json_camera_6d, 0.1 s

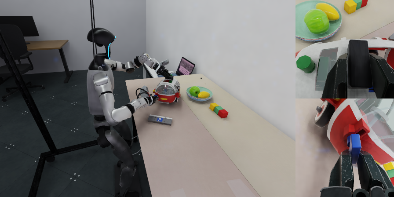R 58 -2 960, 58 -14 80, 66 -49 -57, 7. L 150 -146 1017, 78 62 -4, -35 39 -85, 23. Camera 587, 0 -85 -53
{"right": {"position": [0.058, -0.002, 0.960], "rotation": [-0.476, -0.858, 0.196, 0.658, -0.495, -0.568], "gripper": 0.007}, "left": {"position": [0.150, -0.146, 1.017], "rotation": [0.512, -0.680, -0.525, -0.349, 0.393, -0.850], "gripper": 0.023}}

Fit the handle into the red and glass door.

{"right": {"position": [0.058, -0.003, 0.959], "rotation": [-0.587, -0.751, 0.302, 0.509, -0.633, -0.583], "gripper": 0.000}, "left": {"position": [0.150, -0.146, 1.017], "rotation": [0.511, -0.681, -0.525, -0.349, 0.393, -0.850], "gripper": 0.000}}
